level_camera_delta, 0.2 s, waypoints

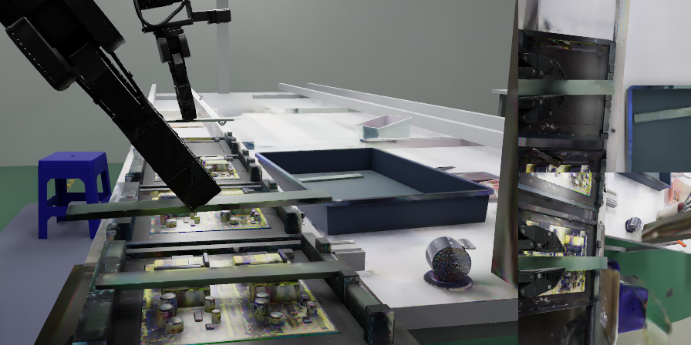R -45 92 385, 59 80 14, 23 0 -97, 24. L -143 114 1112, 20 98 5, 25 0 -97, 24. Camera 254, 0 21 98, 100 0 0

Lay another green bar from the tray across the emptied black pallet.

R500500500500500500476 L501514498500500500476
